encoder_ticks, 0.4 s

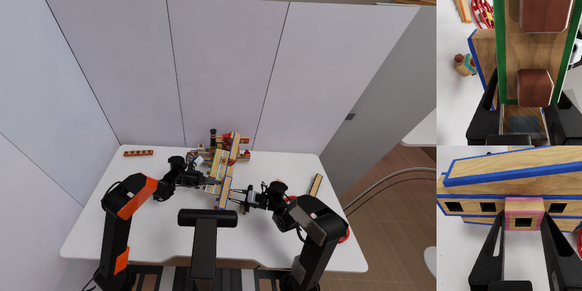R joints 20 103 -20 -74 54 -35, 276 -81 130, 25 96 -12, 90 -18 41, 31. L joints -31 117 -55 -53 -62 -54, 315 -25 154, -6 -99 -8, -43 -5 90, 31. Camera -100 -13 808, 70 -1 -72, 3 -100 4
2276,3224,1817,1212,2668,1648,31,1695,3383,1417,1439,1338,1428,31

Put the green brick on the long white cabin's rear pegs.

2273,3219,1823,1207,2664,1648,0,1697,3382,1421,1435,1334,1426,0
